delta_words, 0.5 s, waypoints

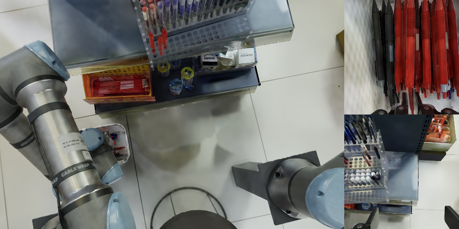R 296 344 300, -11 88 46, 97 -2 26, 88. L -262 1215 27, 0 100 -9, -13 9 99, 12. Camera 1292, 0 99 15, 100 0 0

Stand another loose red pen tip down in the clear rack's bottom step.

L right 1 down 11 tipaway 0 close 1
